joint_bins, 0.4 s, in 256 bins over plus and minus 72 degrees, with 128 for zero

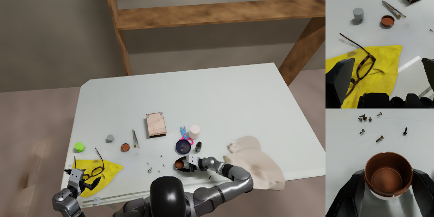R joints -64 -87 94 -19 62 -21 28, 219 -77 26, 18 87 -46, 98 -20 2, 49. L joints 41 69 85 -4 -38 48 -86, 163 344 152, 71 -41 -57, -48 -88 4, 81. Camera -106 13 1050, 56 -2 -83, -7 -100 -2

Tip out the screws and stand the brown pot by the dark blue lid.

128 129 128 129 128 128 128 117 128 128 128 128 128 128 128 255
